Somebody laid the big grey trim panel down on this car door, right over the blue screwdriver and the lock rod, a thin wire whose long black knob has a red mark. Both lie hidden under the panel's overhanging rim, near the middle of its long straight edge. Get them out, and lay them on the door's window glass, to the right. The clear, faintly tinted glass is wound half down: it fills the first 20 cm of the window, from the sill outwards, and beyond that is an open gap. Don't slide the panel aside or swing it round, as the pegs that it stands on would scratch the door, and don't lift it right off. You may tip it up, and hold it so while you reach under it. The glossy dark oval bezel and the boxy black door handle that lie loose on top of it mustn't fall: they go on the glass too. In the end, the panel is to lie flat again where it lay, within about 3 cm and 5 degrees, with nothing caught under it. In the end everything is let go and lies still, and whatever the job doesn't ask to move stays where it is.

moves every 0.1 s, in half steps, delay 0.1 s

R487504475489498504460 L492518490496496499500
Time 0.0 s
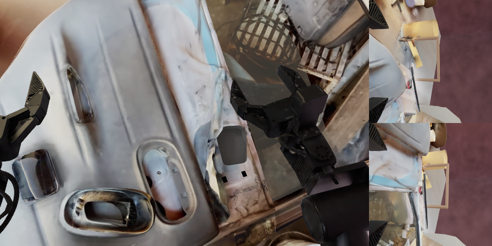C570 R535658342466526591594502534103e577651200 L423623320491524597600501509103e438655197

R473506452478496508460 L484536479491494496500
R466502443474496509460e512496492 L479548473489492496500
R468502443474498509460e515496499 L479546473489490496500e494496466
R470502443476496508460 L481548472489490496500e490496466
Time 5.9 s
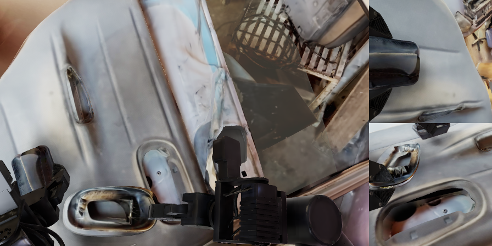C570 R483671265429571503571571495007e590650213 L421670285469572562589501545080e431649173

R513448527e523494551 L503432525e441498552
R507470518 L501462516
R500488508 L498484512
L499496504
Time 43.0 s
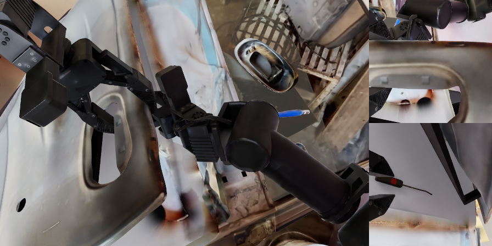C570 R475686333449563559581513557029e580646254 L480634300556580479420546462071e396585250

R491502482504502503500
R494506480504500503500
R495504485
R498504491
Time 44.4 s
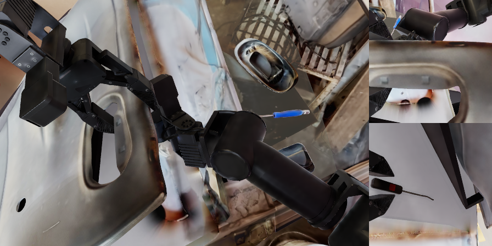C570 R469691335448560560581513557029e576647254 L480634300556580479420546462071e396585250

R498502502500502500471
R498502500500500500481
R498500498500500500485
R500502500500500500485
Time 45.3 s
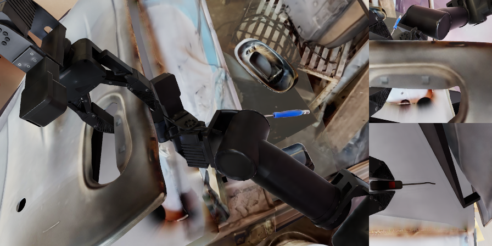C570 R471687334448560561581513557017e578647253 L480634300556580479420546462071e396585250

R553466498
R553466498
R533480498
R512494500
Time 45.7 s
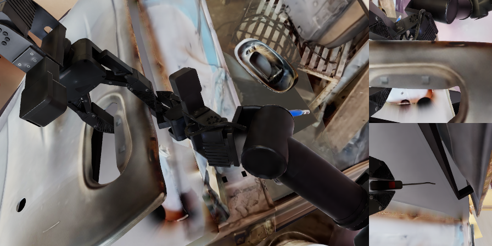C570 R482680333448560561581513557017e587644252 L480634300556580479420546462071e396585250

hold
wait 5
R531496500500492498490
R559492499501482496490
R578490507503482494490
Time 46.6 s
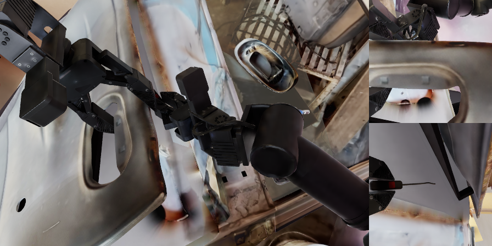C570 R487680332444561557577513562017e594641252 L480634300556580479420546462071e396585250

R577490505503482496490
R575492500503482496490 L507508497502500502490
R575492502503482494490 L513518494503500505490
R575492502503480496490 L520528492504500511490
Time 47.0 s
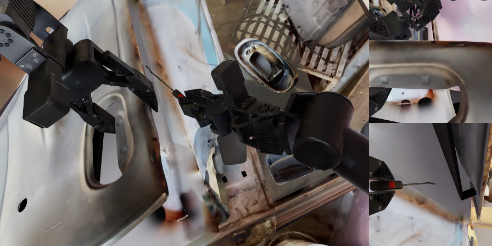C570 R501678331438562548567511573017e609630252 L481636300554582481419545462071e396584251

R575492502503482496490 L525538488504500513490
R577496501503482494490 L527546485503502515490
R576498498503480494490 L527552485503500517490
R580500499503482494490e540448481 L525556485504500519490
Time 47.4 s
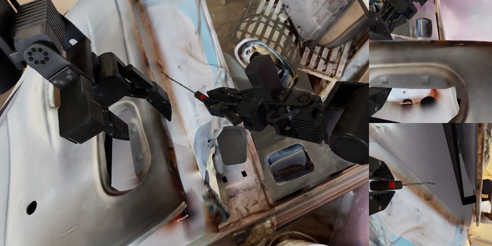C570 R514676330432562540557509582017e619619250 L486642299547587484415539463071e398584252

R578502497501482496490e536452481 L523556486504502519490
R576506494501482496490 L519558485502502519490
R580508497503482494490 L517562487504500521490
R579508493501482494490 L514564489504500521490e525522519
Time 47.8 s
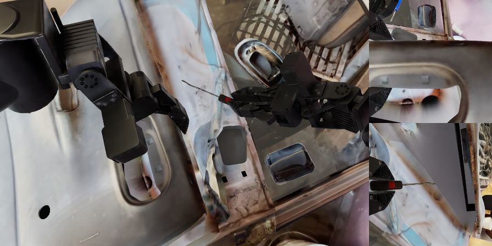C570 R530676329428563529542506591017e627608247 L493654297535593488411529465071e402585256

R577510492501482494490 L512564488504500521490e525526519
R575510492503482496490 L508566489502500521490
R577512491501482496490 L506568489502500521490
R579512491501482494490 L502572490504500521490
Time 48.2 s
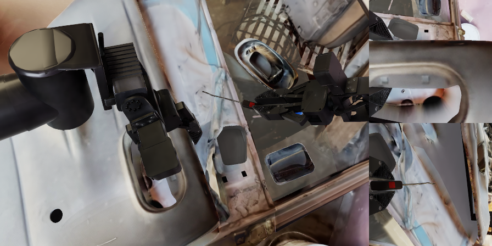C570 R543677326426564520530505595017e630601245 L496663296525597491408520466071e407588260

R577510492503482494490 L500572490504500521490
R575512490501482496490 L496574491504500523490
R576512488501482496490 L493574493504500523490
R575514490501482494490 L489574492504500523490
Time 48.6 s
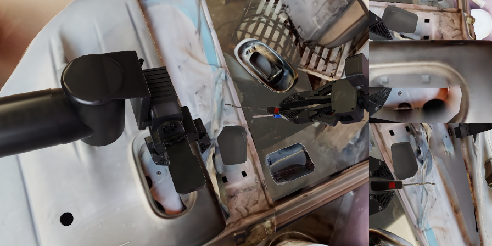C570 R557678324425565510516503599017e631598245 L500675295513599495406511467071e415591264

R575514490501480494490 L487576493503498525490
R569516491503478496490 L485570495504498523490
R569522493503476496490 L482562497502498521490e529536506
R553538498502486498490e476562508 L480552498501498516490e522534500
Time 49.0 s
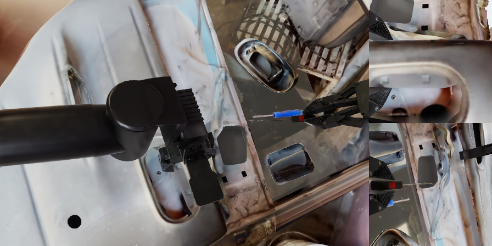C570 R574682319427568495495502600017e629603245 L501688294499600499405499468071e423595268

R536546505 L480542496501498515490
R518532501 L482528499502498511490
R510530502 L482520499500498508490
R502532502 L480516500500498508490
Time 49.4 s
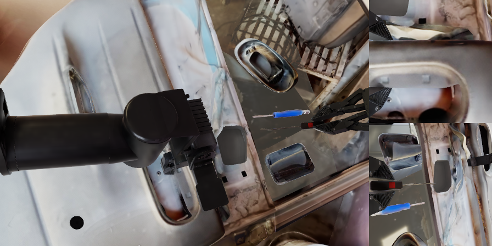C570 R579689320427568496495501600017e626612246 L501692294495600500405496468070e427599268

R498534500 L480516500500498508490
R500526500 L480516500498498508490e499520494
R500520500 L480514500499498506490e497522493
R500518500 L482512501499496506490
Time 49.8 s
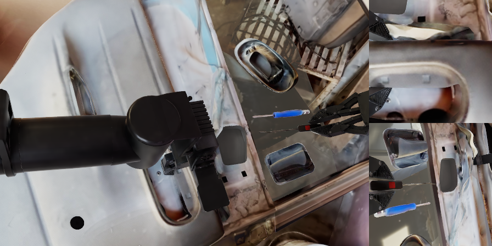C570 R579695320427568496495501600017e623616248 L501693294494600500405494468071e427600268

R500516500 L482510501501496506490
R500516500 L482510501501498506490
R500514498 L482510499
R500514498 L482508499
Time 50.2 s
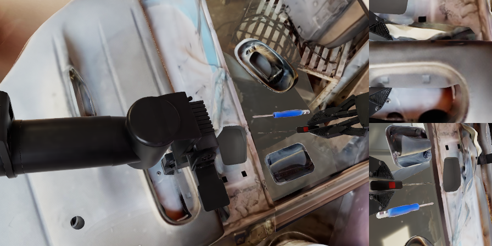C570 R579698320427568496495501600017e621618248 L501693294494600501405494468070e427601268

R500510500 L482508499
R500504500 L482510499e495512495
L482510499e495512495
L482508499
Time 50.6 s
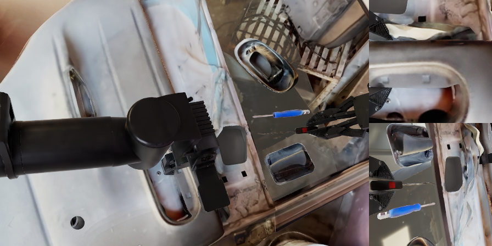C570 R579699320427568496495501600017e620619249 L501694294494600501405494468070e427602267

L482508499
L482508499
L484506499
L486506499
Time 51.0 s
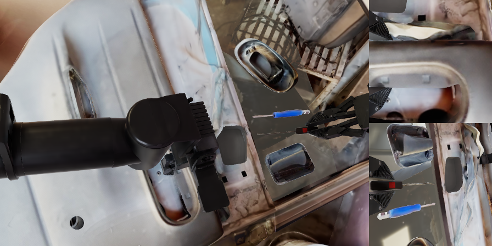C570 R579699320427568496495501600017e620619249 L500694294493600501405494468071e427602267

L486506499
L486506499
L486506499
L486506499
L486506499
L486506499
L486506499
L486506499
L486506499
R500500500500500500514 L492504500499498504514
R500500500500500500514 L496504499499498504514
R500500500500500500511 L496506499500498502511
R500500500500500500505 L502506498500500500505
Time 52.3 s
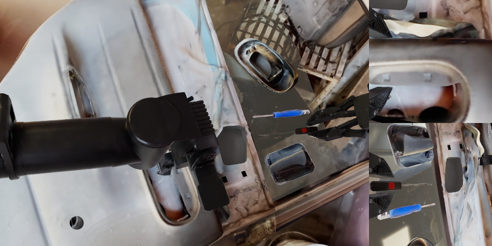C570 R579699320427568496495501600026e621619249 L499694294491600500406492467080e427602267

R502474500 L505482497
R506448501 L507458497
R510436502 L510442502
R510438500 L506442503
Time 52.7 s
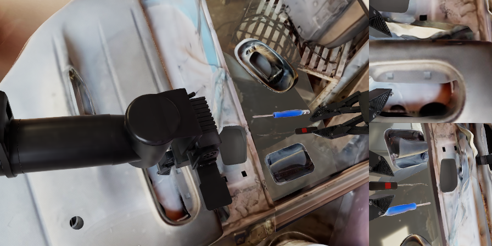C570 R580691320427568496495501600029e624613247 L500687293491600499406491467083e426600268

R508438500498500500540 L500438502e484480499
R508438502500500500540 L494434501
R508438500500500500540 L494432499
R508438500500500498524 L492430500
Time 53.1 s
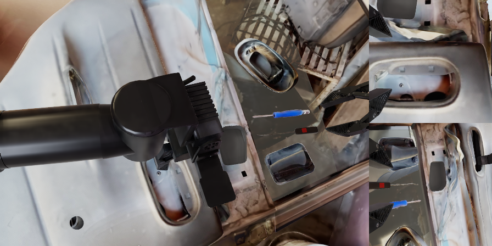C570 R582677321427568495495501600068e629604246 L498674293491600499406491467083e424595268

R504464499500500498512 L495460503
R502490498498500500505 L501488504e498480502
R498504498 Le502488502
hold
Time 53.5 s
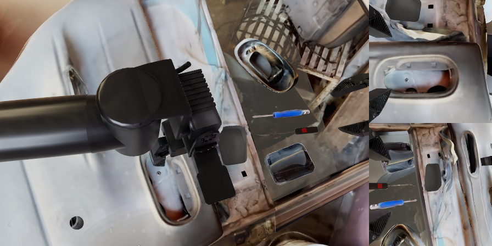C570 R582673321427568495494501600080e631599245 L497668294491600500406492467083e422591268

L502504498
L503504496
L503504496
L502506498
L502506498
L502504498
L502504498
L502504498
L502504498
L502504498
hold
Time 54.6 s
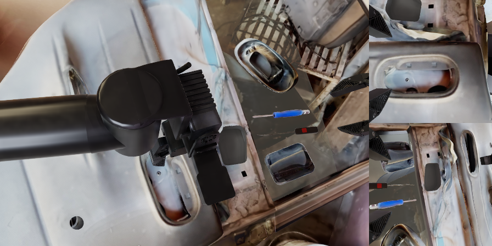C570 R582673321427568495495501600081e631599245 L498668293491600500406492467083e422591268

hold
hold
hold
hold
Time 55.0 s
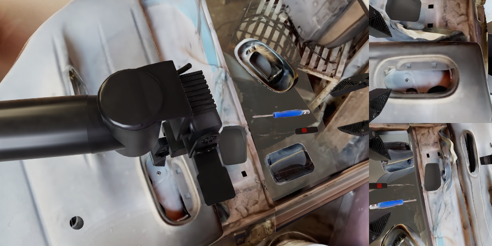C570 R582673321427568495495501600081e631599245 L498668293491600500406492467083e422591268

hold
hold
hold
hold
